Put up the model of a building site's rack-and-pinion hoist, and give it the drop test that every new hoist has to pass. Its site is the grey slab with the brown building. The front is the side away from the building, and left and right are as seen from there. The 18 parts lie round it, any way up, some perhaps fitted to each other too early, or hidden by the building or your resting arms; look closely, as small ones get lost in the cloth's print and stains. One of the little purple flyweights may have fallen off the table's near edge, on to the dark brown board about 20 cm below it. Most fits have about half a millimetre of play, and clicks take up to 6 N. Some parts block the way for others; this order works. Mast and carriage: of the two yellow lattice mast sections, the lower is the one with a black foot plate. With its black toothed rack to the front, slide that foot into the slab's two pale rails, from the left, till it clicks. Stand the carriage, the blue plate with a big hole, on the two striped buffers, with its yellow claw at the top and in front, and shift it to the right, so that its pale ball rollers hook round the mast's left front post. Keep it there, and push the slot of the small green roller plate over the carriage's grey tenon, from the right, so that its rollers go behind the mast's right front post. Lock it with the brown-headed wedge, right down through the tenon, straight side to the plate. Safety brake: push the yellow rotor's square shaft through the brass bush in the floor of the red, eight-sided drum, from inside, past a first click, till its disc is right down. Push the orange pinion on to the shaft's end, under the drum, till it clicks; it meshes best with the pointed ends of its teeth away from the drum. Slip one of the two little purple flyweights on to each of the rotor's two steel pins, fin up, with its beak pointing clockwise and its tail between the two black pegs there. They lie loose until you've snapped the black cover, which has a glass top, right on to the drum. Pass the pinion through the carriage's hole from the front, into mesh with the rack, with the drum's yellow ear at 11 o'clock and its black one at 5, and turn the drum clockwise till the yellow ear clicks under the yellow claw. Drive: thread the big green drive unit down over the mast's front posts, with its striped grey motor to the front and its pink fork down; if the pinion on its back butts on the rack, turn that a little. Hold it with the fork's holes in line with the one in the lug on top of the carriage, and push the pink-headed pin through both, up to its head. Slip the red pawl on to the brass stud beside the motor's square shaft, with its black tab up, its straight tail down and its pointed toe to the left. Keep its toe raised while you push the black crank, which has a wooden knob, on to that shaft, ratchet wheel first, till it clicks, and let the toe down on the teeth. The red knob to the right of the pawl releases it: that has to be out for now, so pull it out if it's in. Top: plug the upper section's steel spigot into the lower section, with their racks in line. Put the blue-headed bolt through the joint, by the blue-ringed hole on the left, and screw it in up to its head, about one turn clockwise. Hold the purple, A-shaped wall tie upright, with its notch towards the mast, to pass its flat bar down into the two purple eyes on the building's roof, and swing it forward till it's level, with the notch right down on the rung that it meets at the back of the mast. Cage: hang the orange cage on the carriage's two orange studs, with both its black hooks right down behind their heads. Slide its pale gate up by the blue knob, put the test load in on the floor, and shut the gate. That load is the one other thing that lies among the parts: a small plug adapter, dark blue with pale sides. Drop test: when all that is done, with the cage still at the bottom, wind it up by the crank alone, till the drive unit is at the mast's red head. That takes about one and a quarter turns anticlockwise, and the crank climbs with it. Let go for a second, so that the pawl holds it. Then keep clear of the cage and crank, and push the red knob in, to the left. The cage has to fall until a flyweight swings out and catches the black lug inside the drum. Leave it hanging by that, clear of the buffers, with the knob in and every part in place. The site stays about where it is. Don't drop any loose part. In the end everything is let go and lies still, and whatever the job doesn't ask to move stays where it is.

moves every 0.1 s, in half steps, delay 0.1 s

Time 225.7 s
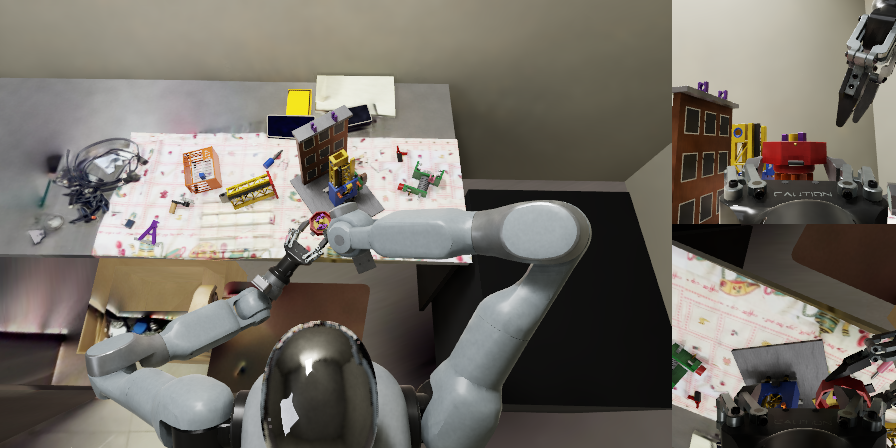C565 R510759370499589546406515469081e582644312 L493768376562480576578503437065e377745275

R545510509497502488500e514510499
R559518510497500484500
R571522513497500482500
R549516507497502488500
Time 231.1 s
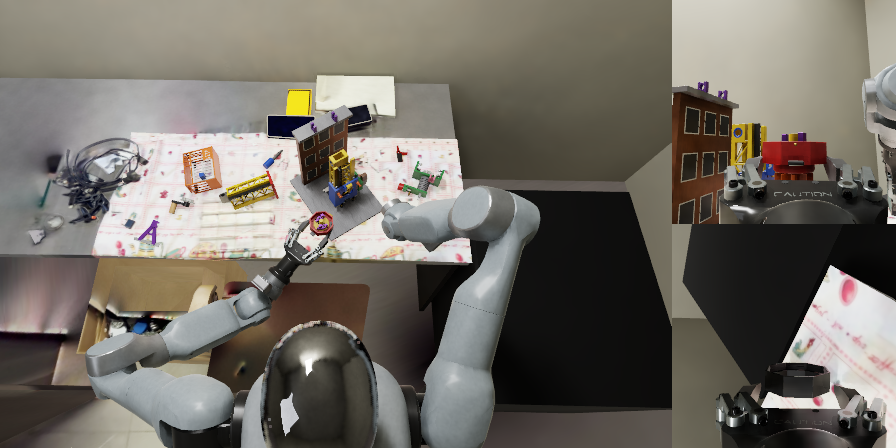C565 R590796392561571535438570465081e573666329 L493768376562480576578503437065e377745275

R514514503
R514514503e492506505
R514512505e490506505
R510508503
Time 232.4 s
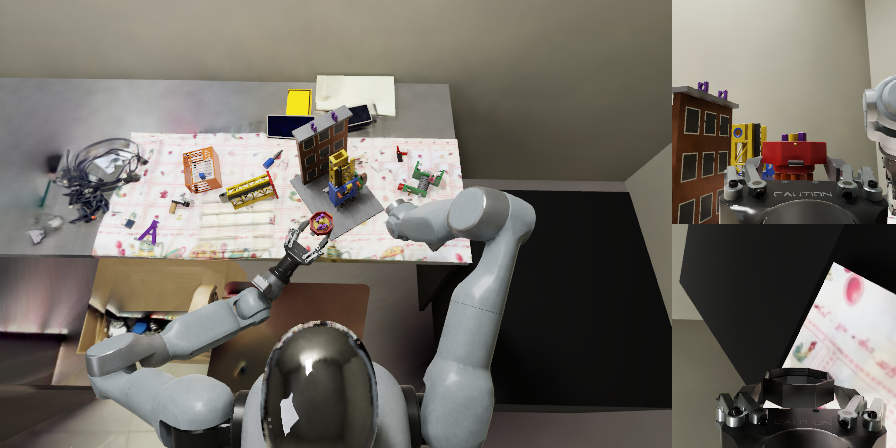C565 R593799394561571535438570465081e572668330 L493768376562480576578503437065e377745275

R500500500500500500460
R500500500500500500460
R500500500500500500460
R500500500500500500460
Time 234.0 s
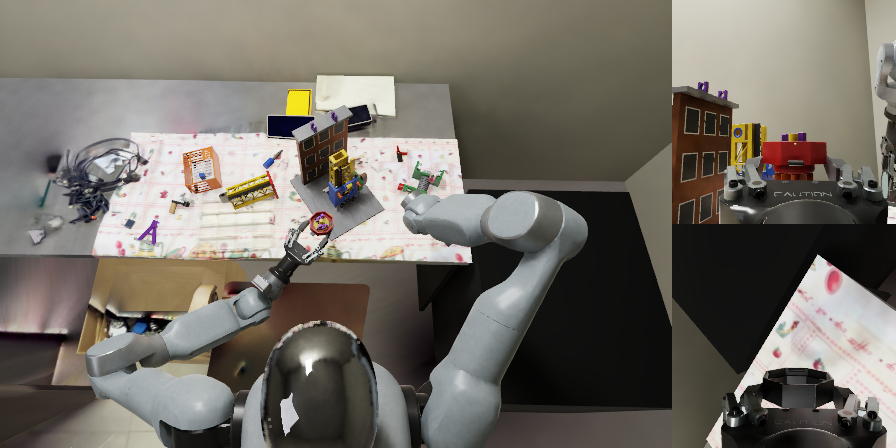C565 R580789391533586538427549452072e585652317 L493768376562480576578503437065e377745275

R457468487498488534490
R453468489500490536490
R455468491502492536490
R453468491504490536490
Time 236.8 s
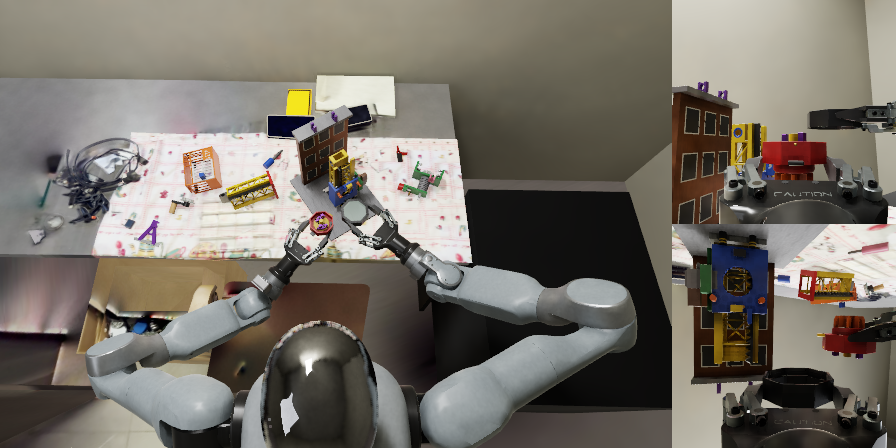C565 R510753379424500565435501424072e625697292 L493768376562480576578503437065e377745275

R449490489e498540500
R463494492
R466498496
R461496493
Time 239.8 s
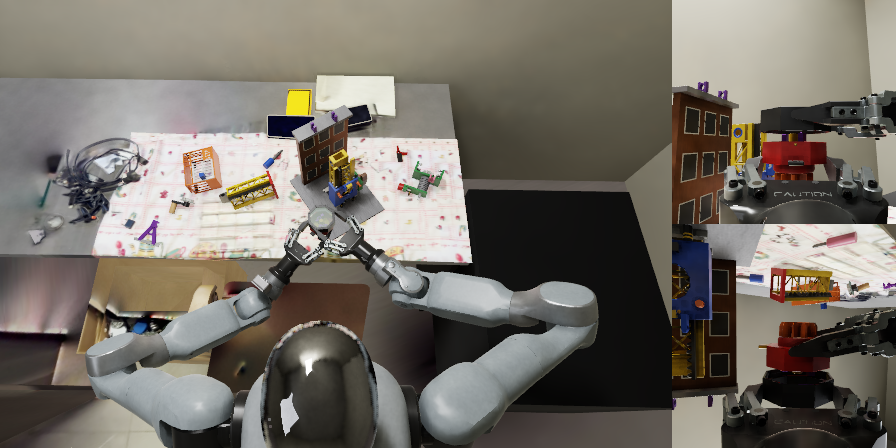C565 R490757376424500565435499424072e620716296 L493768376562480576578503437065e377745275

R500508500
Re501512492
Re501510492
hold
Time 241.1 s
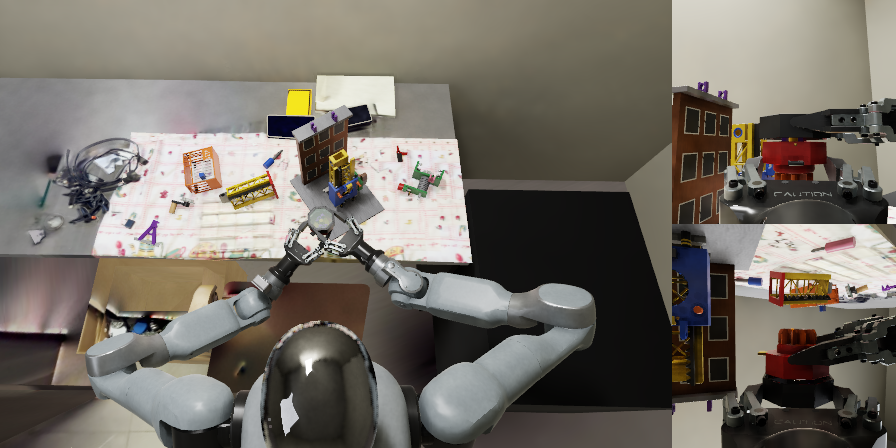C565 R489758376424500565435499424072e620718295 L493768376562480576578503437065e377745275

R500512500
R498514498e497524490
R498514498e499526488
R500514500
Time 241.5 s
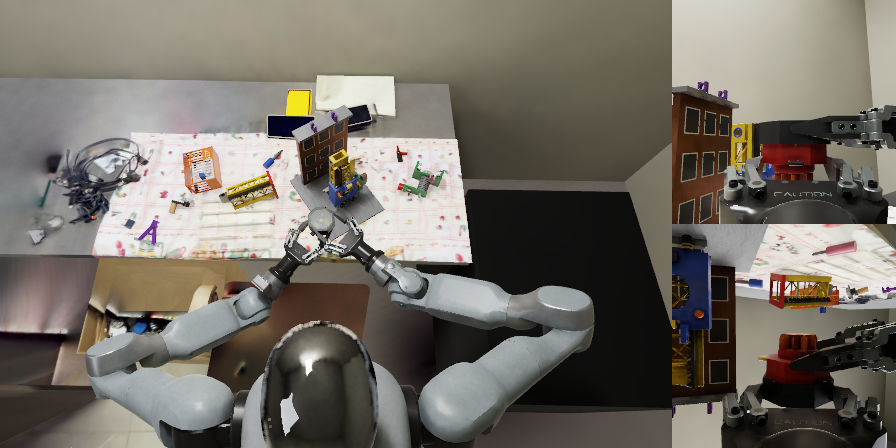C565 R489760376424500565435499424072e619719295 L493768376562480576578503437065e377745275

R500516500
R500518500
R500518500
R500514500e499516492
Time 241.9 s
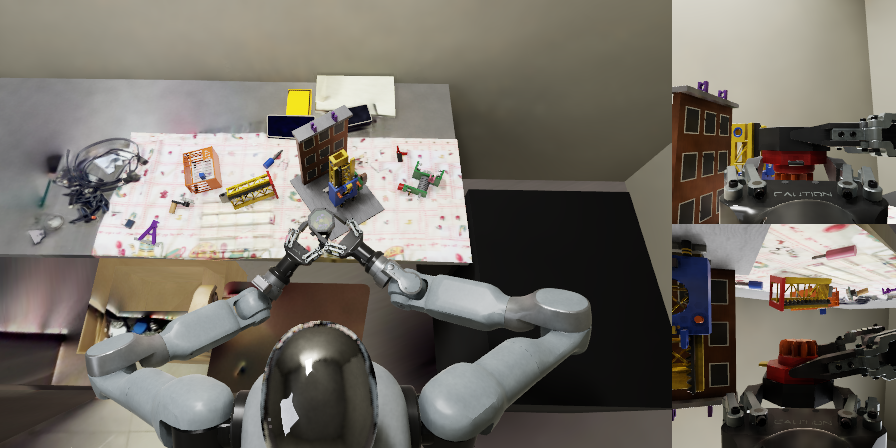C565 R489761376424499565435499424072e619722294 L493768376562480576578503437065e377745275

R502512500e499514492
R502510498 L502496500
R502510498 L502496500
R502510498 L502496500
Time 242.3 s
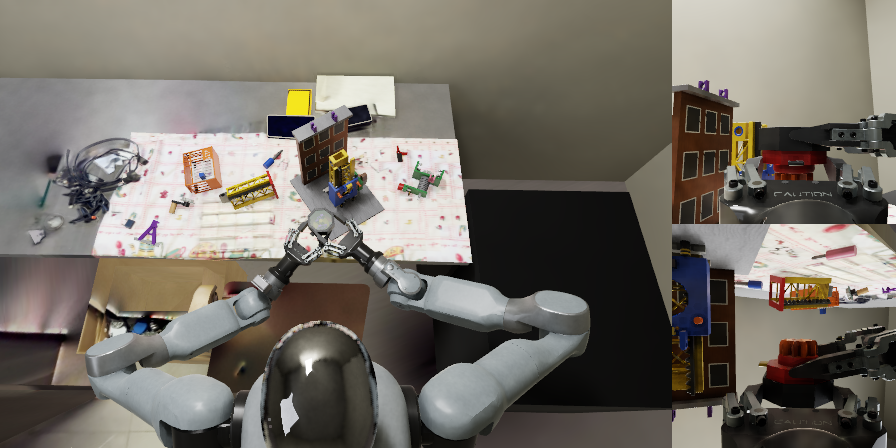C565 R489761376424499565435499424072e619723293 L493768376562481576578503437065e377745275

R502510498 L502496500
R502510498 L502496500
R502510500 L502496500
R502508500 L502496500
R502508498
R502508500
R500508500
R500508498
R500508498
R500508500
R500508500
R500508498
R500512498
R500516500
R500514500
R502514498
R502514498
R502514498
R502514498
R502514498
R502514498
R500514498
R500514498
R502514498
R502514498
R502514498
R502514498
R500508500498502500514
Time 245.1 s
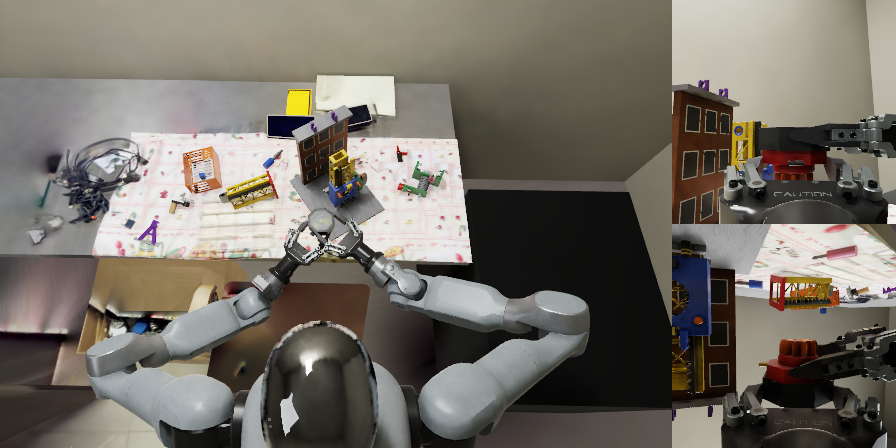C565 R489762376424498565435499424072e619723293 L493768376562481576578503437065e377745275

R500500500498500500512
R500500500500500500510
R500494500 L492518505
R500494502 L492518505
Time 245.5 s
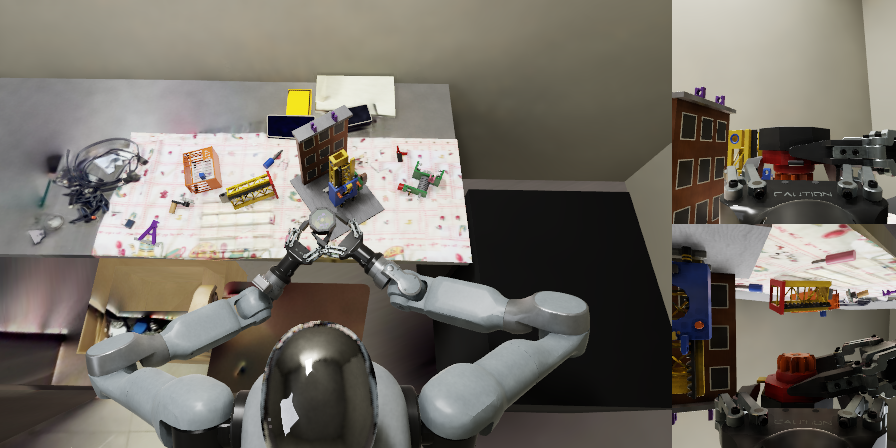C565 R490763376424500565435499424083e619723293 L494766376563478575577503436065e378745275

R498494500 L494516502
R498494500 L494516502
R498494500 L494516502
R498494500 L492516503
R498494500 L492516503
R498494500 L496514502
R498496500 L496512502
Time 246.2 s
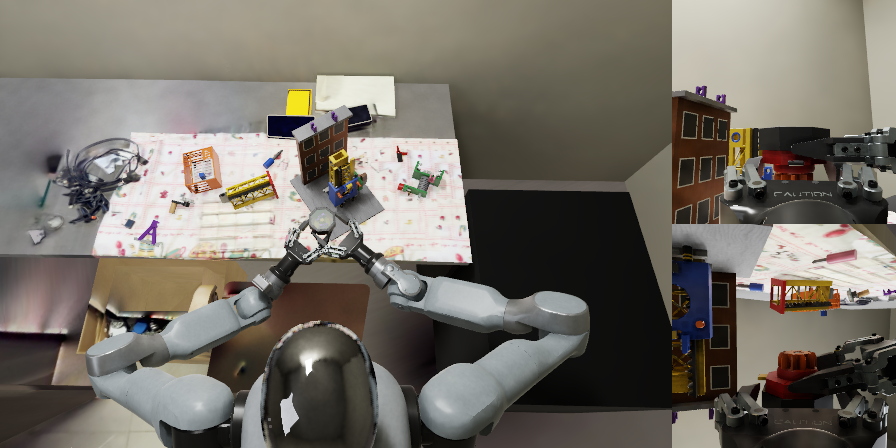C565 R490762376424499565435499424083e619723293 L493766376562479575577503437065e378745275

L496512500
L496512500
L496512500
L496512500
L498512500
L498512500
L498508500
L498508500
L498508500
L498508500
L498508500
L498506500
L498504500
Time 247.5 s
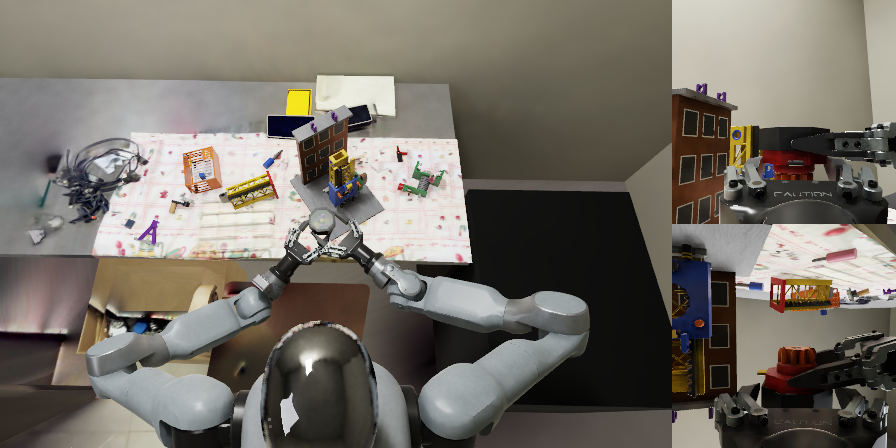C565 R489762376424499565435499424083e619723293 L493767376562480575577503437065e378745275

hold
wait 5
R521498483500500500511
R544496465500500500511
R553500454498500498508
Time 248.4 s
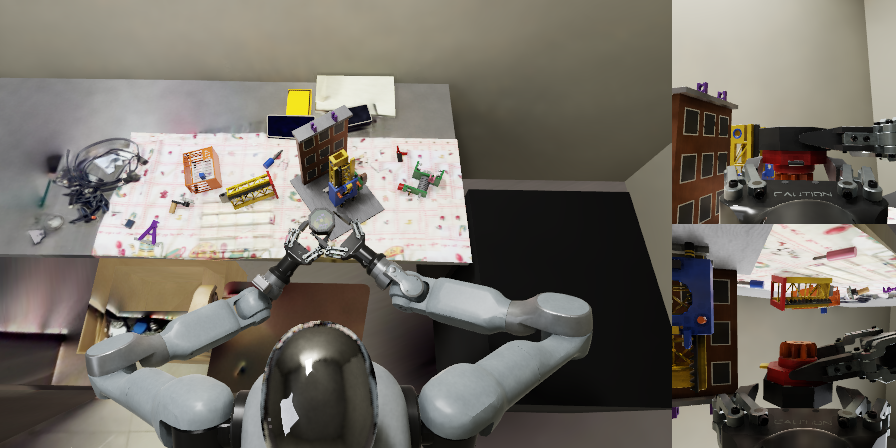C565 R492761374424498565435499424089e621722291 L493767376562480576577503437065e377745275

R549500453
R526494472493492486500
R503492492490486475500e522462468
R496472506492484470500e515464479
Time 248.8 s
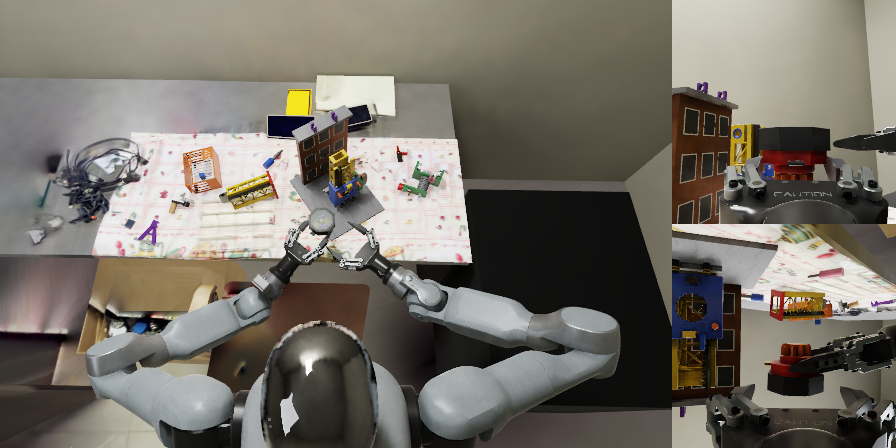C565 R500762367422507562438501422093e627715282 L493767376562480576578503437065e377745275

R497474508492484470500
R497470510494484470500
R497474510492484470500
R497470510492484470500
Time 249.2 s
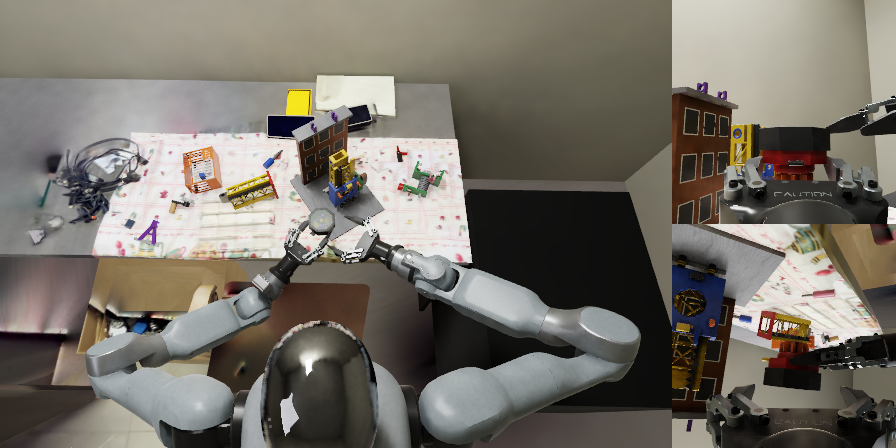C565 R498759368419530551449507414093e629708281 L493767376562480576578503437065e377745275

R497472512494484470500
R493472513494484470500
R495476514492484470500
R495476514492484470500
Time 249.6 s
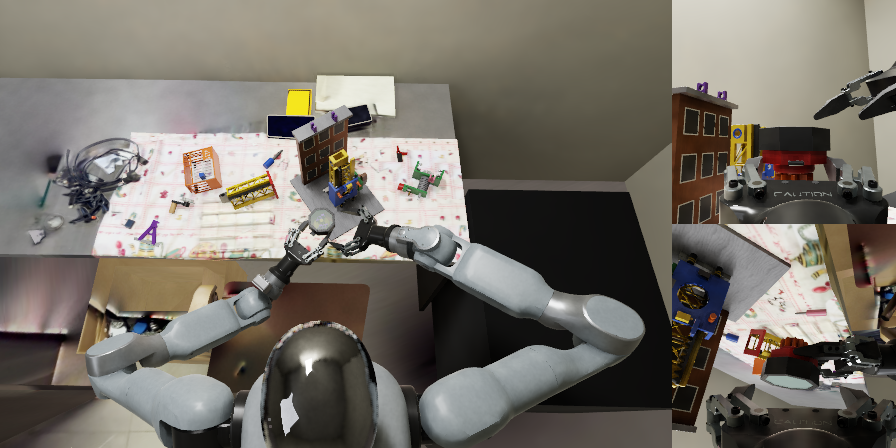C565 R497756369423552538462511408093e627703287 L493767376562480576578503437065e377745275

R497478516492486470500
R495478516492486470500
R495480516492484470500
R495484516492484470500e450428565
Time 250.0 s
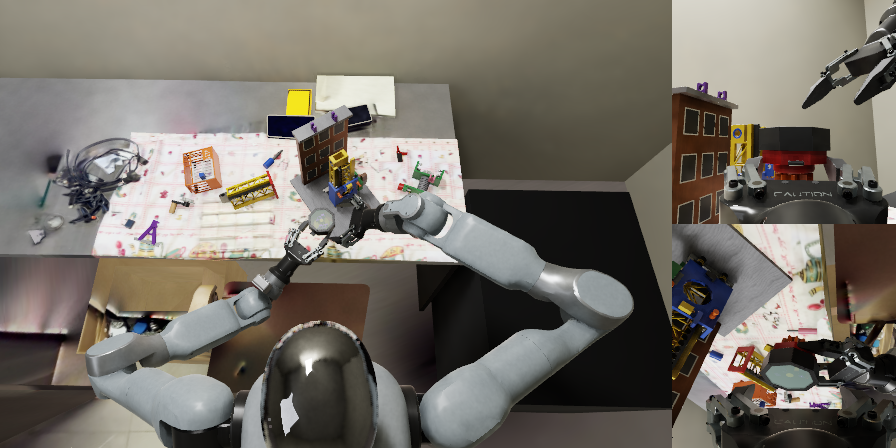C565 R496753370433570525477511403093e620696299 L493767376562480576578503437065e377745275

R497490516492486468500e444414564
R499494518492486466500
R497494518492486468500
R497498516490486469500e419410547
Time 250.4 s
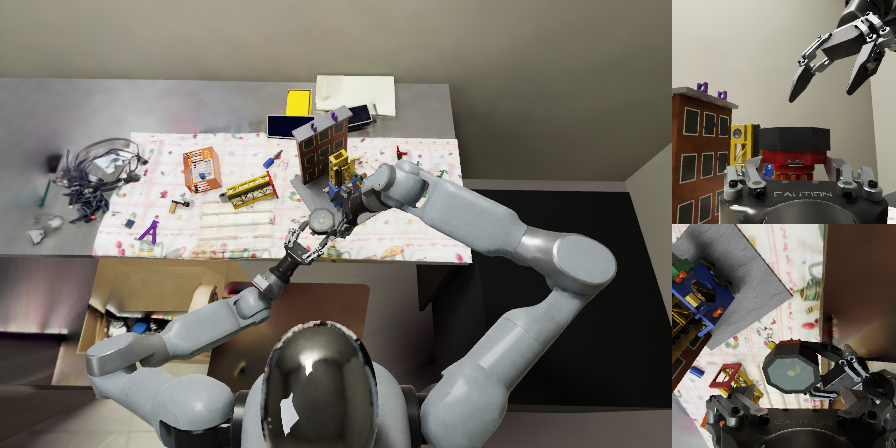C565 R494752372449585512491509401093e608682312 L493767376562480576578503437065e377745275

R497500514490486469500e409400542
R499502518492486468500
R499506518492486470500
R499504514495492482500e429442515
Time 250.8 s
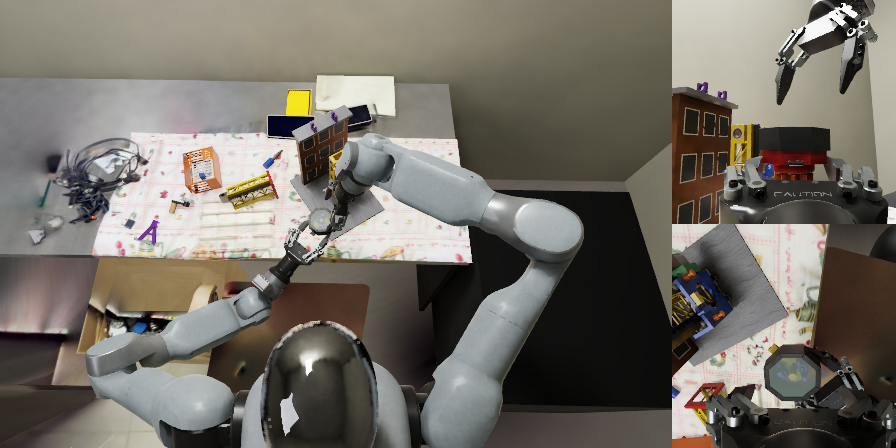C565 R493753373469595500504501400093e591666320 L493767376562480576578503437065e377745275

R501500510500500494500e468462498
R509498509
hold
hold
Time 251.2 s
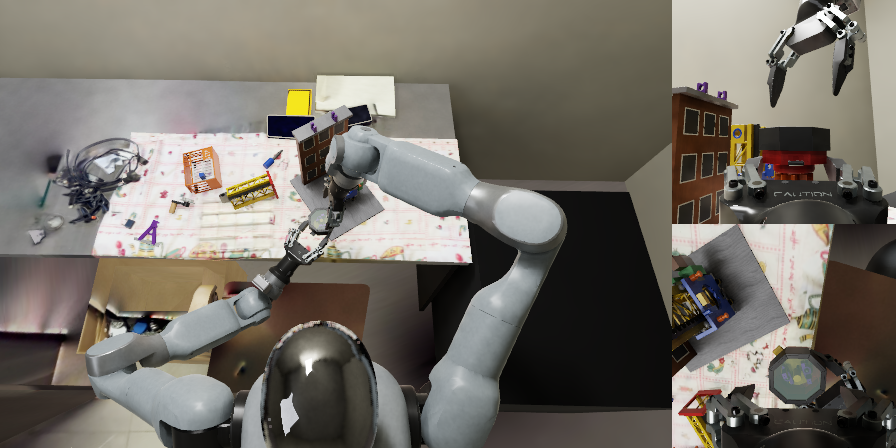C565 R492753375474597499506500400093e583660322 L493767376562480576578503437065e377745275

hold
R498518498
R494532498
R492538495e478488505
R493530492500500498500e472474500
R500520500
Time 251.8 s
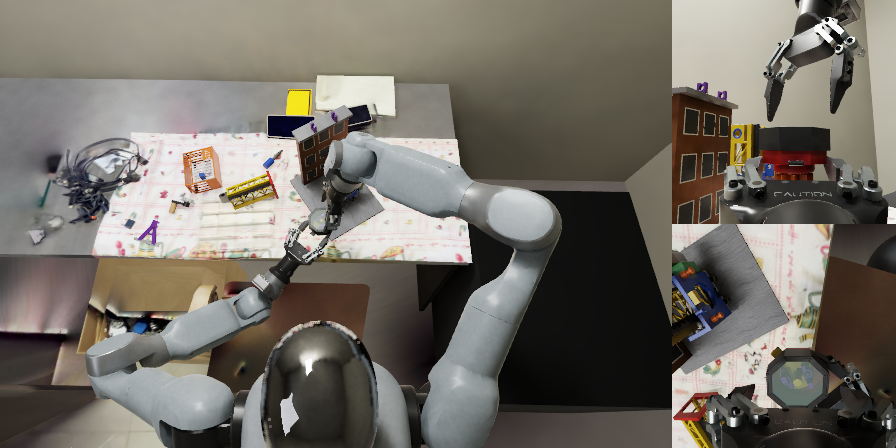C565 R491759375474596499505500400093e581660323 L493767376562480576578503437065e377745275

R496516498
R496516496
R496518496e476480500
R494518496e470472498
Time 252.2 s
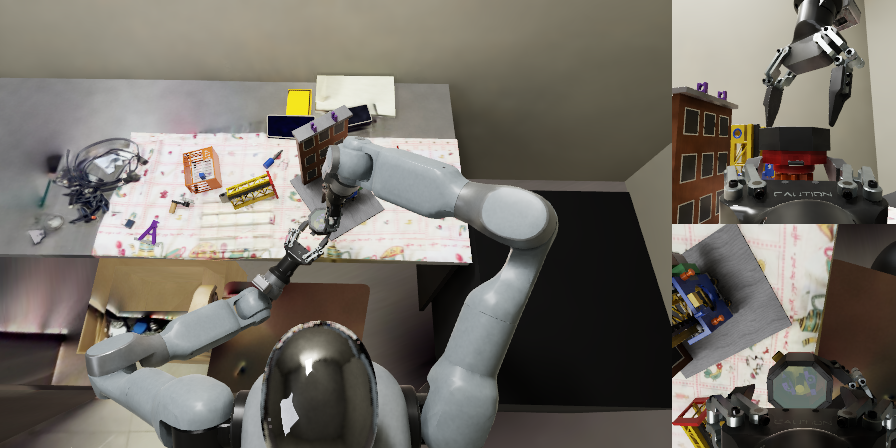C565 R490762375474597499505501400093e579658323 L493767376562480576578503437065e377745275

R500514502
R500510500
R498506498
R498504496e490492499
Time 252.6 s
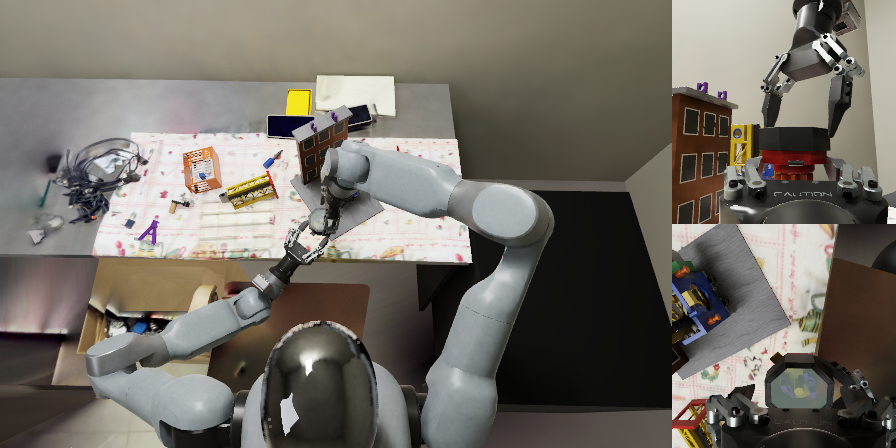C565 R490764375475597500506501400093e575655323 L493767376562480576578503437065e377745275

R498504498e490492499
hold
hold
hold
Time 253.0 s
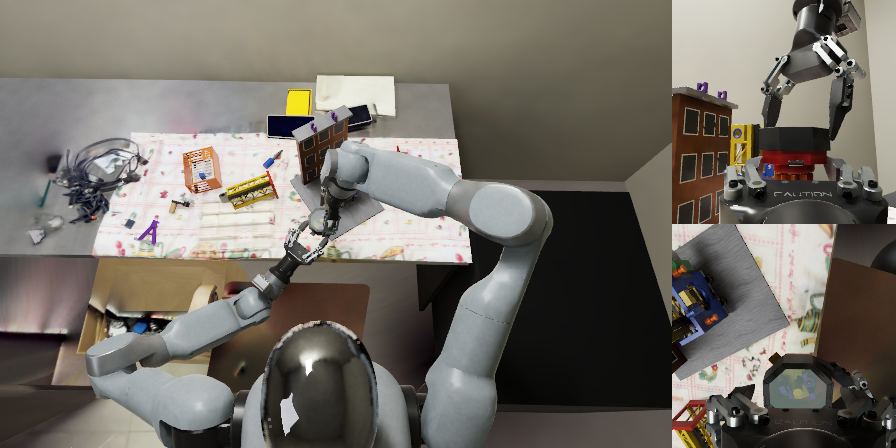C565 R490764375475597499506501400093e574654323 L493767376562480576578503437065e377745275

R500500498500500500460
R500500498500500500460
R500500500500500500460
R500500500500500500460
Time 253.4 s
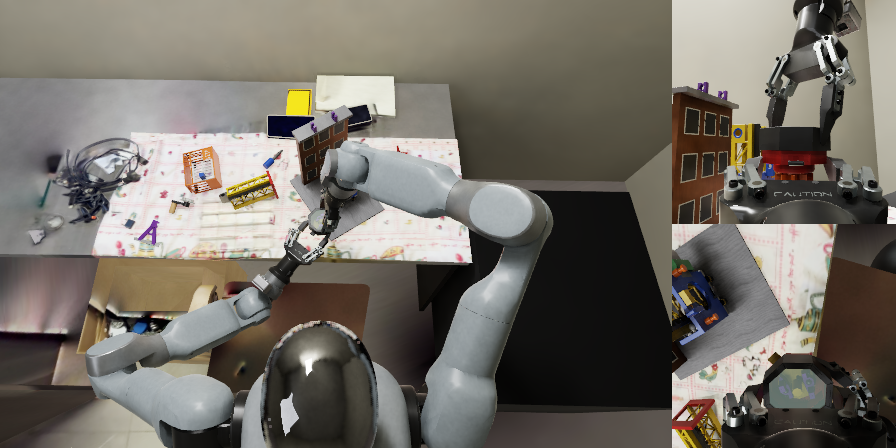C565 R490764375475597499506501400072e574654323 L493768376562480576578503437065e377745275

R500500500500500500460
R500500500500500500460
hold
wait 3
L500500500500500500514
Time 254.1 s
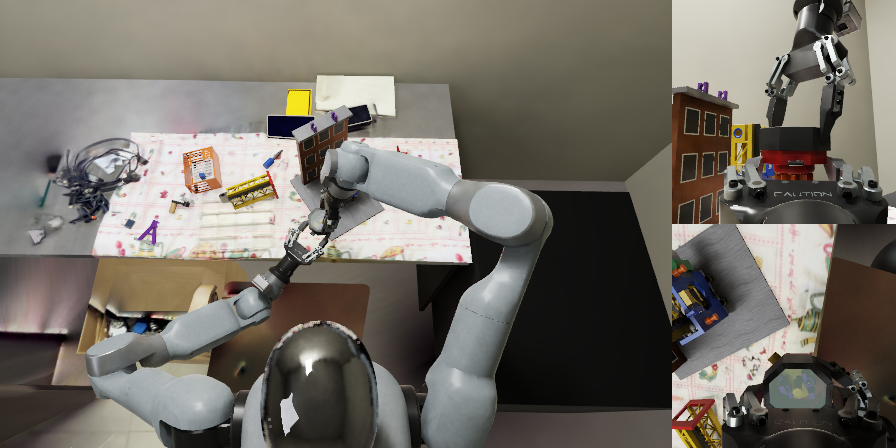C565 R490764375475597499506501400072e574654323 L493768376562480576578503437065e377745275

L500500500500500500514
L500500500500500500512
Le501508490
Le501508490
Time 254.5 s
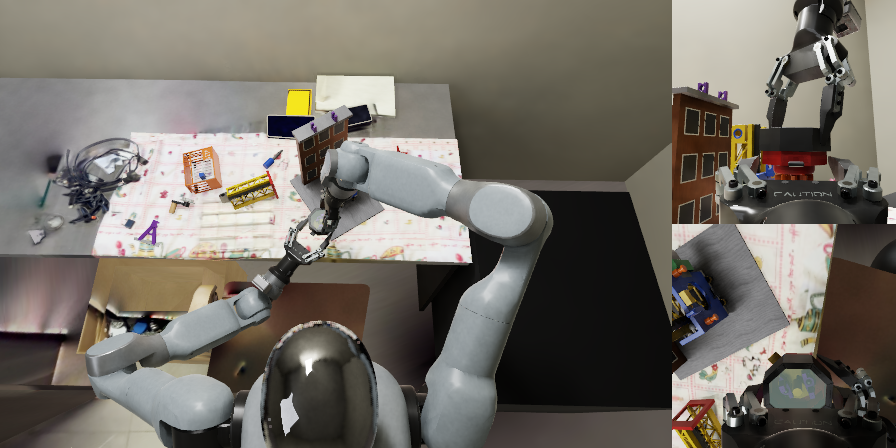C565 R490764375475597499506501400072e574654323 L493767376562480576578503437077e377745275

hold
hold
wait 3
L485506483
L470510464
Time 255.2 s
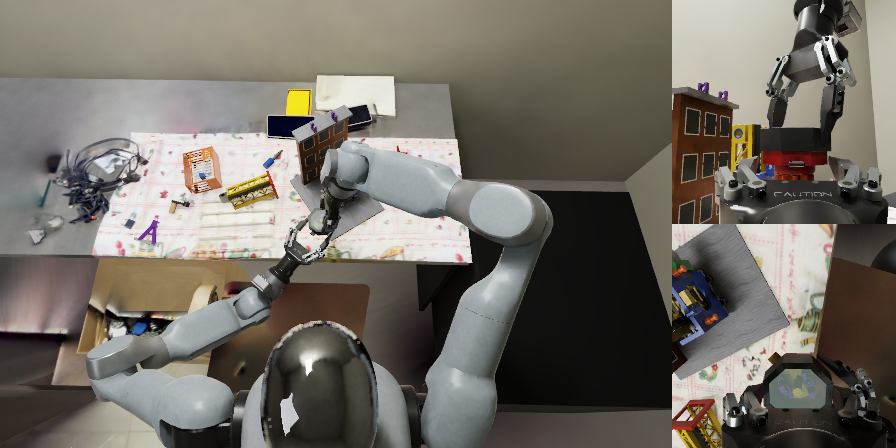C565 R490764375475597499506501400072e574654323 L493767376562480576578503437077e377746273

L459516457
Re486484495 L461516456e481492451
Re484482495 L448508477e479486453
L432498498
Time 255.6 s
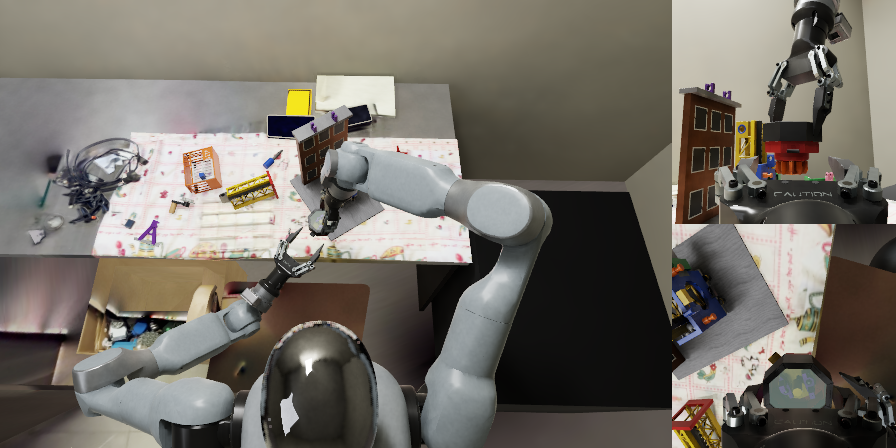C565 R490765374475597499506500400072e573653323 L485770367563480575577503436077e373743266

L434492508
R501498488493502511490 L436500506498498502500
R503498478485506519490 L432496508e482476465
R509500477483508519490e532510494 L432498508498498502500e487484461
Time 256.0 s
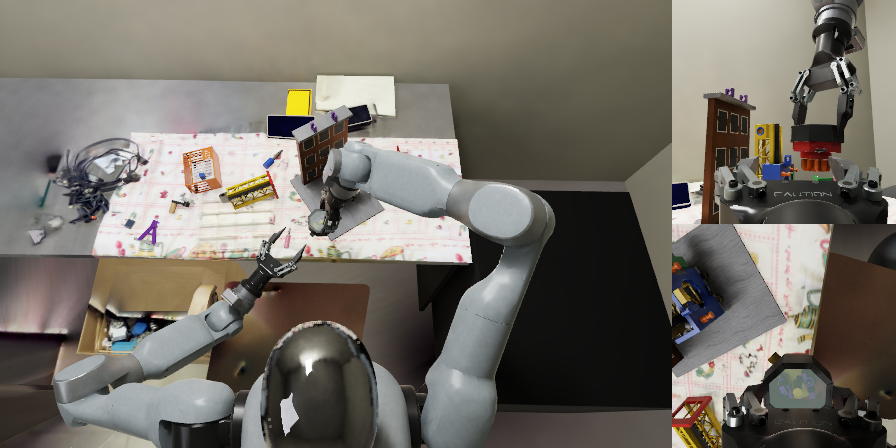C565 R490764373470595497505498400072e575653322 L472769368563480575577503436077e369737261

R504500472479508521490e536514494 L462500506
R510500467478510526490 L486500505
R512502471476514528490
R508500467474512528490 Le507518480
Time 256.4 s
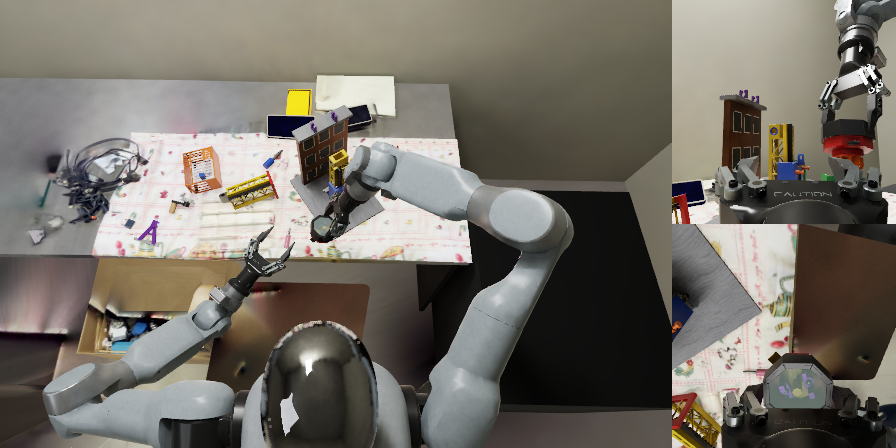C565 R492764368454588486499483401072e584658320 L466769368562481576578503437077e367736256

R506500468474512528490 Le508522473
R508500471474514528490 L496498502
R508500475476516528490 L496496504
R507500478476516528490
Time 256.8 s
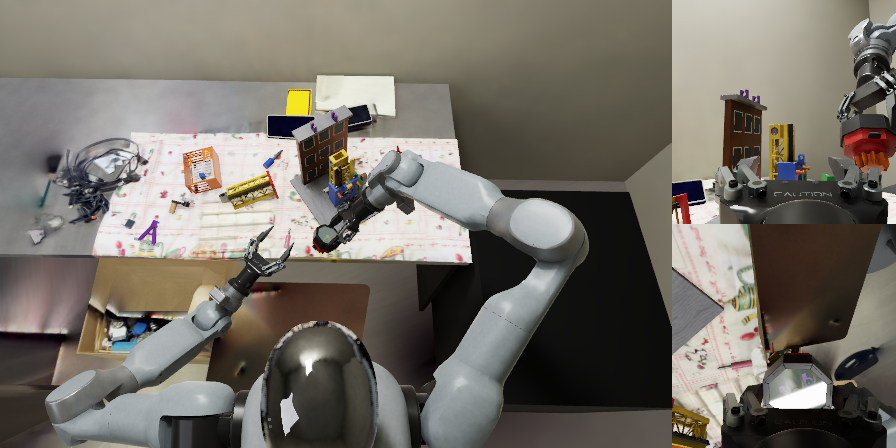C565 R493764362436573476495465407072e595667318 L466769369562481576578503437077e369739253

R506500476474516526490 Le509518479
R506500476474516526490 Le512522473
R509500479474516526490
R509500481472518524490 L498498502
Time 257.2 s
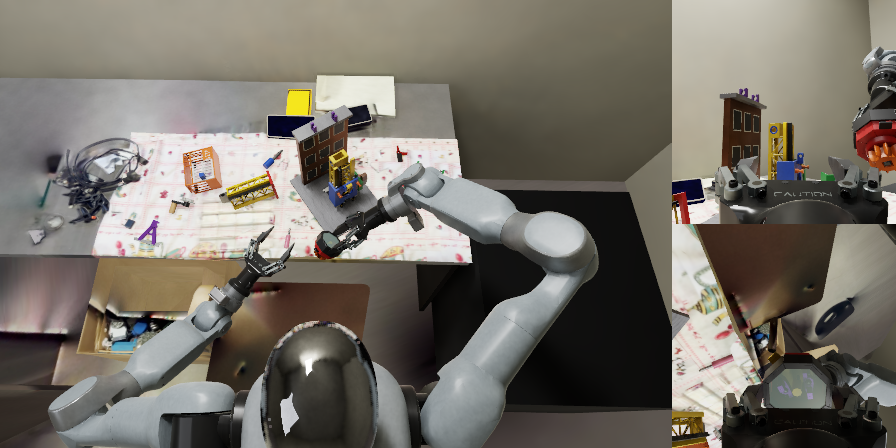C565 R495764357421554473493447416072e603676315 L466769369562482576578503437077e370741250

R507500484472518524490
R507500484474518524490 Le511518479
R509502485473518522490 Le514524473
R509502485471518522490 L496498502
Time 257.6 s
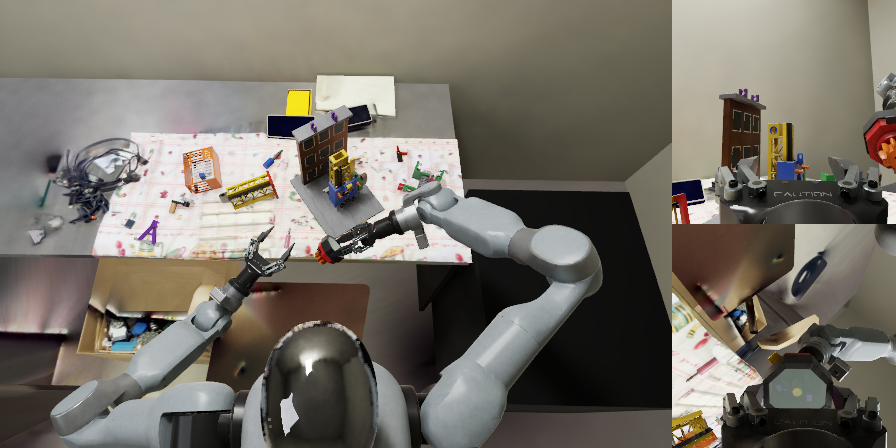C565 R497764354410535475492430429072e609685312 L466769368562482576578503437077e371743248

R507502486471518522490 L496496502
R507502487471518520490
R507500489471518520490 Le515520479
R507502489471518520490 Le518524475
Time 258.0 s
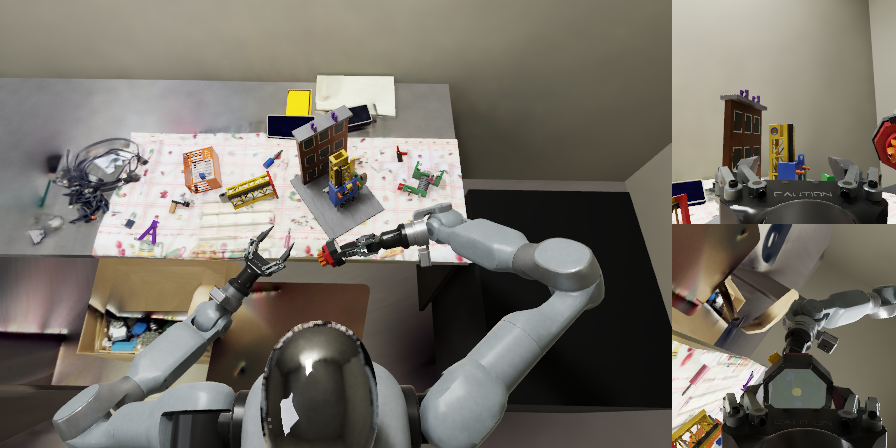C565 R499765353403517483495416446072e613692309 L466769368562482576578503437077e372745246

R509504491469518520490
R510502493469518520490 L498498502
R508504495469518518490
R508504495469518518490 Le517520481
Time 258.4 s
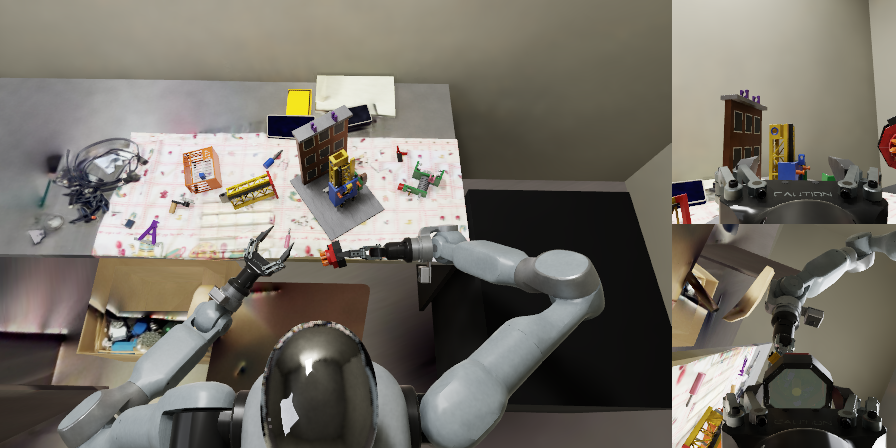C565 R501766352400501495501406466072e615699306 L466769369562481576578503437077e374747243

R504500494483510511490 Le515518481
R502498494 L496498502
R500494498 L496498504
R500494500
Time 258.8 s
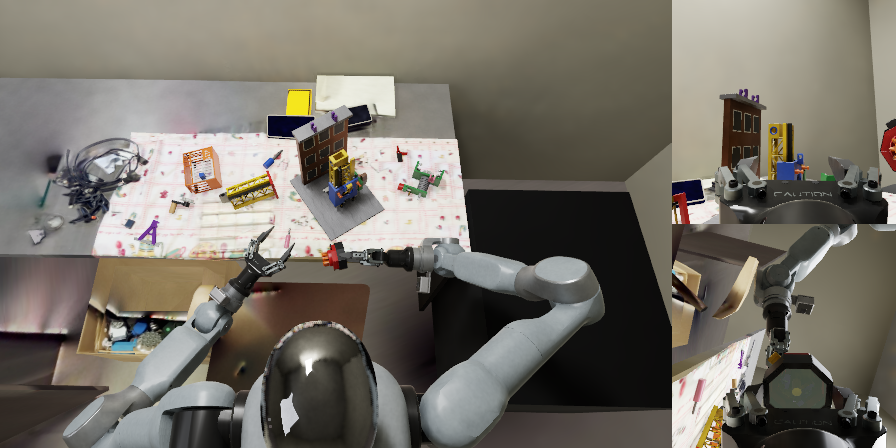C565 R502767351400495502504403475072e616702304 L466769368562481576578503437077e376750241

R500494500
R500494500
R500494500
R498496500
hold
R504500502486508507490
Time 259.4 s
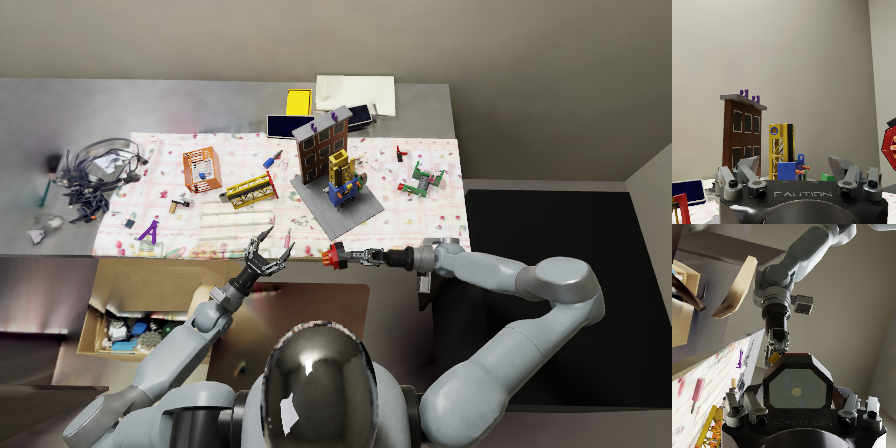C565 R502767351400495502505403475072e617702304 L466769369562481576578503437077e376750241

R508504503473516514490
R510512499469516514490
R508512499469516514490 Le517518481
R508512501467518514490 Le521522477
